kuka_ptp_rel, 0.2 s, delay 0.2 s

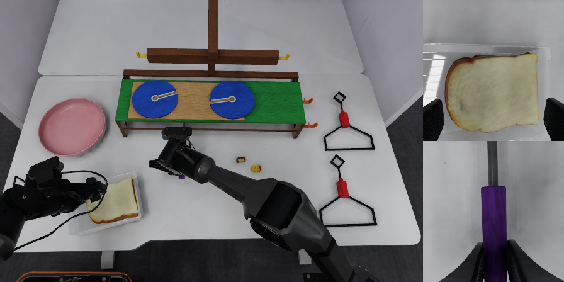R joints 55 137 -110 -15 60 61, 337 74 40, 25 0 -97, -1 -100 0, 18. L joints 18 67 -31 -27 43 16, 230 301 130, 37 -20 -90, 24 -92 31, 80. Camera 13 6 849, 45 -2 -89, -1 -100 2

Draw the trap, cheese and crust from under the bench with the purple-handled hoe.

R: PTP_REL {A1 0.12, A2 -0.16, A3 0.32, A4 -0.18, A5 -0.19, A6 0.17}
R: GRIP(0.0)
L: GRIP(80.2)
